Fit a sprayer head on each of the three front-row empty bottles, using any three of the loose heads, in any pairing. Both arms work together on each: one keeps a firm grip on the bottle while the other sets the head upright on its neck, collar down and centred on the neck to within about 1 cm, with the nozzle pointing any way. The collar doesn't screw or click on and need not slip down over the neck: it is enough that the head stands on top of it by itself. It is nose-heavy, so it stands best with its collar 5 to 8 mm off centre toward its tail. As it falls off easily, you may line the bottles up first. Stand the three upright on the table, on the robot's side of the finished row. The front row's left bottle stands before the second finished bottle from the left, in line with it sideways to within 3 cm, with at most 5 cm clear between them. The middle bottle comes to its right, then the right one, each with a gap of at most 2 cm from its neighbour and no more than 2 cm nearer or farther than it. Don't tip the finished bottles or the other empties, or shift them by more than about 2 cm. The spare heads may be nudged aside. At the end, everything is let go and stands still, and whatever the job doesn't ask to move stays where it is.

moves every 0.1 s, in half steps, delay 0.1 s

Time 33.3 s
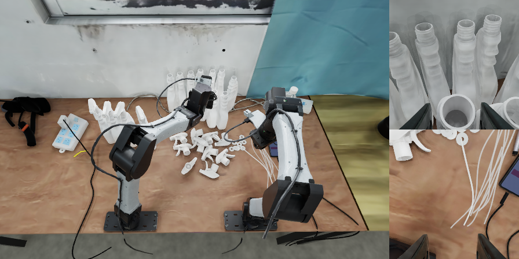C557 R561673345500599510587495549039 L511671412519536591598500480039

L502494502
L502494502
L502496502
L502494502504500499462
L500496502502500500462
L500498500502500500481
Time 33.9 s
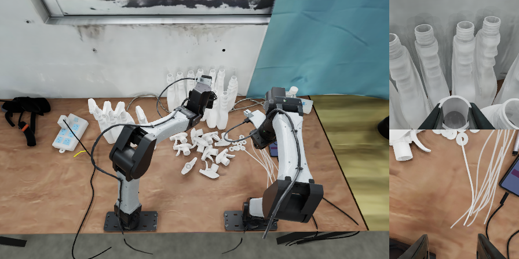C557 R561673345500599510587495549039 L511671412519535592598500479020

L500498500502500500481
L500498500502500500481
L495470495494500501490
L490444489486500502490
L478422475482500503490
L463418460480502503490
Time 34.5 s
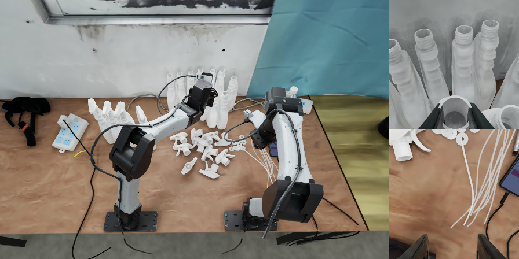C557 R561673345500599510587495549039 L511667412519538591598501479020

L457436450480502503490
L451444435482502501490
L449452425486504500490
L445458416486506500490
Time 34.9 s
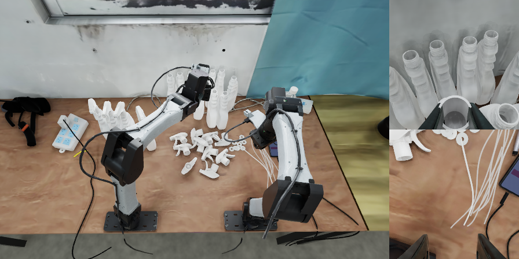C557 R561673345500599510587495549039 L506656407520544587597501477020

L457474434490504500490
L462494429492504501490
L464512421492506501490
L459520403490506504490
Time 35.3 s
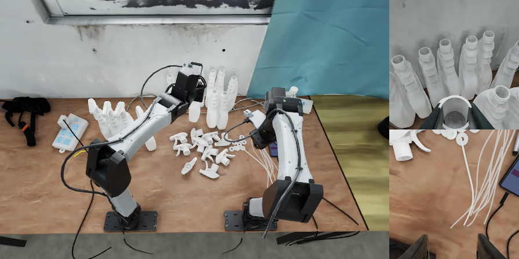C557 R561673345500599510587495549039 L500650398522546586597500475020

L471500426496504501490
L473488425500504498490
L475496421500506498490
L468512404496508501490
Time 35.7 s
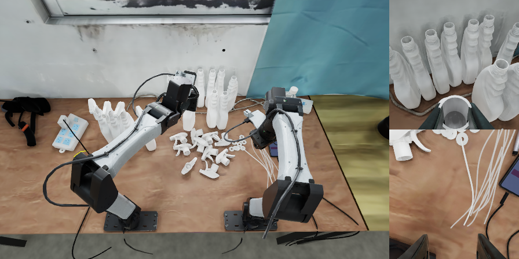C557 R561673345500599510587495549039 L495650388523547585596500473020

L476506427496506501490
L476504427498506500490
L475510423498506500490
L466520406494508503490
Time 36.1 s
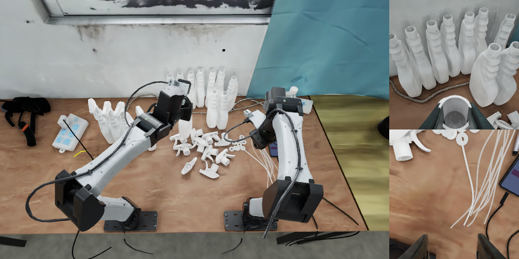C557 R561673345500599510587495549039 L491649377526547584596500470020

L474512427496506501490
L464510431498506500490
L456522430496506503490
L446532418493508505490
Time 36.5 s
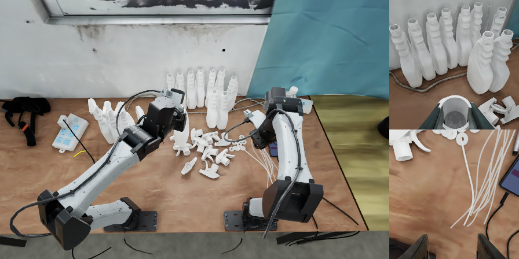C557 R561673345500599510587495549039 L486649366529546584595499467020

L461524438494508503490
L453524447494508503490
L441536453493510505490
L428546443493512507490
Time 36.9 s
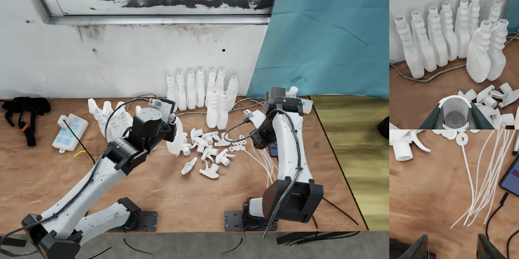C557 R561673345500599510587495549039 L479649358532545583593498465020

L451536451495512505490
L456534455495516505490
L451536462492516503490
L433548461490516504490
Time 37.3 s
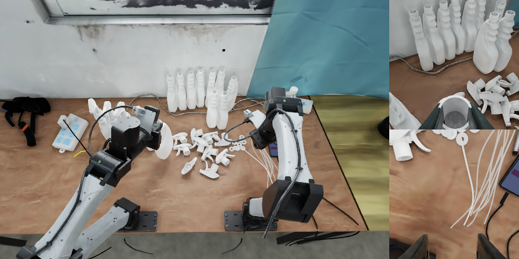C557 R561673345500599510587495549039 L467650352533544584593499464020

L461542462490518504490
L471536462494522501490
L470534466494526501490
L442540471494520501490
